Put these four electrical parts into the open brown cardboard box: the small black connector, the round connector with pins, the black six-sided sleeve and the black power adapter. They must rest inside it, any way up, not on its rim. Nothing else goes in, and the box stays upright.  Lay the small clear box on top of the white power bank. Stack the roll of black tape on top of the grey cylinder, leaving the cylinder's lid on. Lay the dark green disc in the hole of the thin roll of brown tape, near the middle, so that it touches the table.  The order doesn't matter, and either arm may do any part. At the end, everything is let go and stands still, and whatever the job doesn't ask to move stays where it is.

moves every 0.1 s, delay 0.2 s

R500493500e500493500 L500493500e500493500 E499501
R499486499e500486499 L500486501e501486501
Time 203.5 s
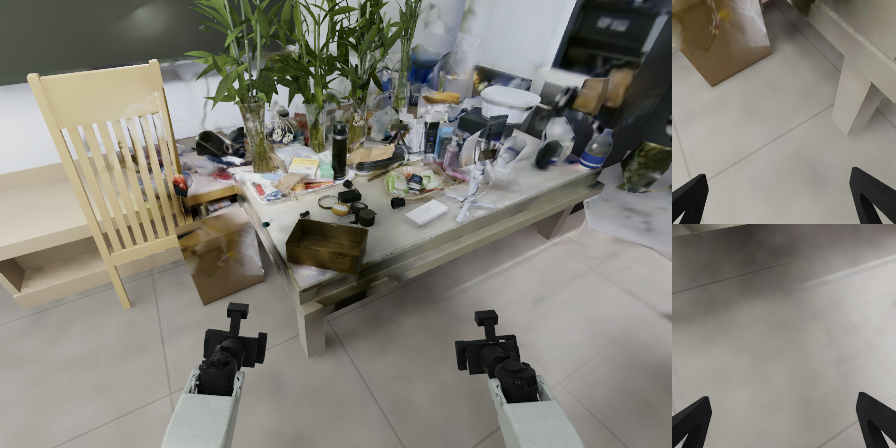C540 R591690362508563577599484502089e583654211 L444687364492562578599514499089e452654213 E500540

R499479499e500481499 L500479501e500481501
R499478499e500479499 L501478501e501479501
R499477499e500478499 L500478501e501478501
R499476499e500477499 L501477501e501477501
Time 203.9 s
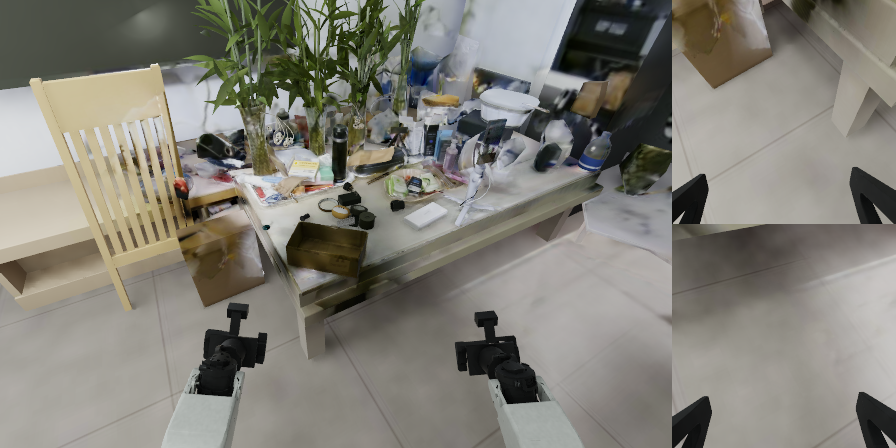C540 R591689362507563577599484504089e585654211 L444685362491562578599514500089e454654211 E500540

R499476499e499477499 L501477501e501477501
R499476499e499477499 L501477501e501477501
R499477500e500477499 L501476501e501477501
R499477500e500477499 L501476501e501477501
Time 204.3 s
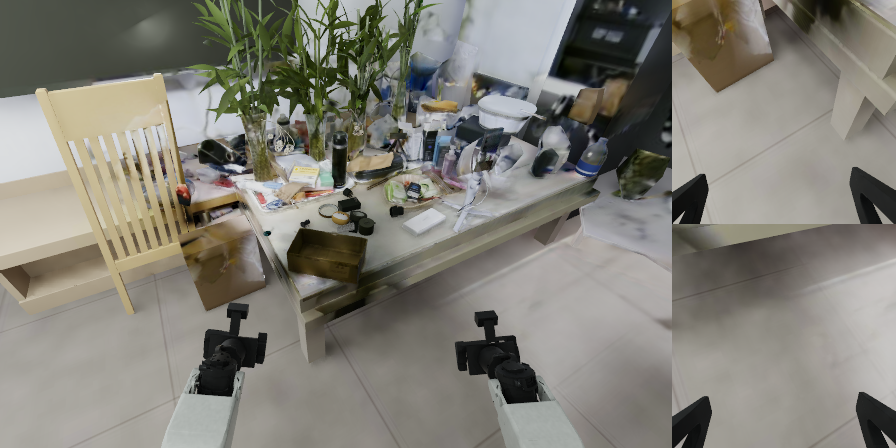C540 R593689364508563577599484503089e586654213 L447685364492562578599514499089e455654213 E500540

R499477499e500477499 L500477501e500477501
R500477499e500477499 L500477501e501477501
R500477499e500477499 L500477500e501477500
R499477499e500477499 L501477500e501477500
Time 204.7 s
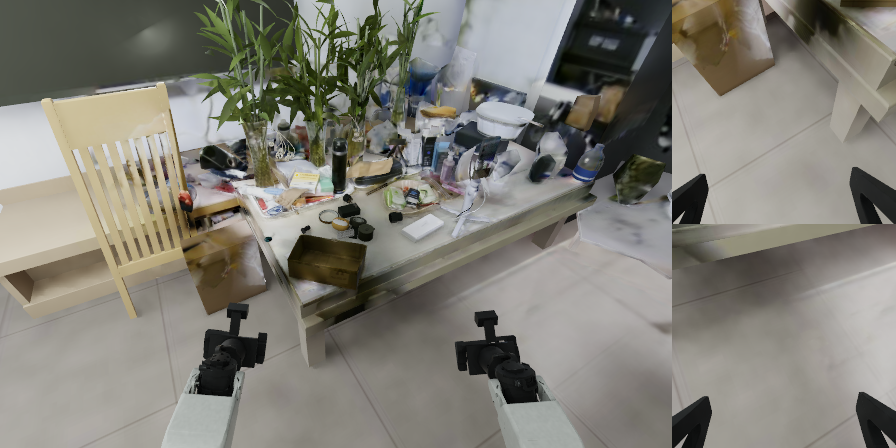C540 R592687363508563577599484502089e584651212 L445683364492562578599514499089e453652213 E500540

R500477499e500477499 L501477501e501477501
R500477499e500478499 L501477501e501478501
R499477500e500477499 L501477501e501477500
R499477500e500477500 L501478500e501477500
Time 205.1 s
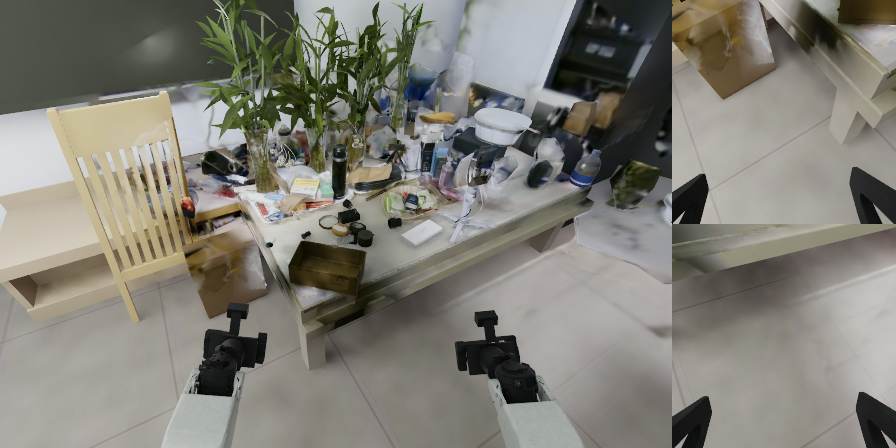C540 R589687362510563577599484501089e578652211 L442683366493562578599514497089e447652215 E500540

R500476499e499477499 L501477500e501477500
R500477499e499477499 L501477501e500477500
R499477500e500477499 L501477501e501477501
R500477499e500477499 L500477501e501477501
